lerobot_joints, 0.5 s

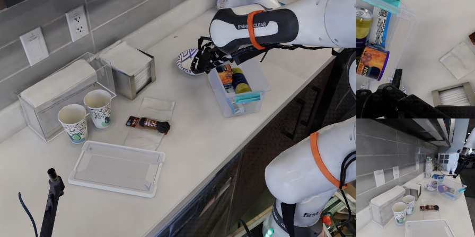R joints -1 -29 -11 -152 -1 138 -11, 435 -79 245, 26 2 -97, 0 100 2, 88. Camera -254 536 1011, 56 -38 -74, -57 -82 -1
{"j1.pos": -1.2, "j2.pos": -28.9, "j3.pos": -10.9, "j4.pos": -152.0, "j5.pos": -0.9, "j6.pos": 138.5, "j7.pos": -11.5, "grip.pos": 100}

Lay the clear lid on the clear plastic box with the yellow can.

{"j1.pos": -0.8, "j2.pos": -31.1, "j3.pos": -3.4, "j4.pos": -155.2, "j5.pos": -0.1, "j6.pos": 137.7, "j7.pos": 1.8, "grip.pos": 39}
